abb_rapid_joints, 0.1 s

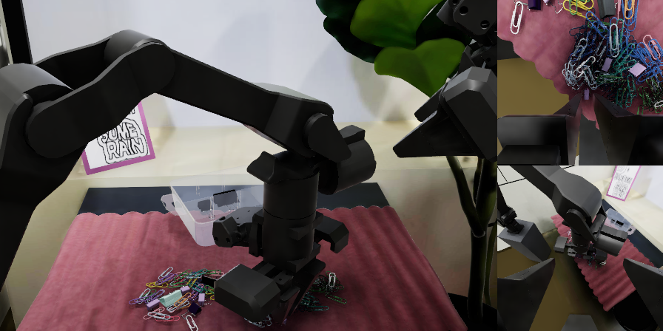R joints -8 45 67 -64 -7 -6, 136 -138 272, 42 61 -67, 82 -57 0, 86. L joints -11 121 92 -62 0 -104, 195 -34 18, -1 2 -100, 69 -73 -2, 14. Camera -287 76 462, 88 -12 -45, -14 -99 0
T_ROB_R: MoveAbsJ [-7.9,45.5,66.9,-63.7,-7.4,-6.4], vmax, fine, tool0;
T_ROB_R: g_MoveTo 85.7;
T_ROB_L: MoveAbsJ [-11.2,120.9,92.0,-62.2,0.0,-103.8], vmax, fine, tool0;
T_ROB_L: g_MoveTo 13.9;

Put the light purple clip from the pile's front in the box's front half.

T_ROB_R: g_MoveTo 86.0;
T_ROB_L: MoveAbsJ [-11.2,121.4,91.5,-61.3,0.0,-103.6], vmax, fine, tool0;
T_ROB_L: g_MoveTo 12.2;
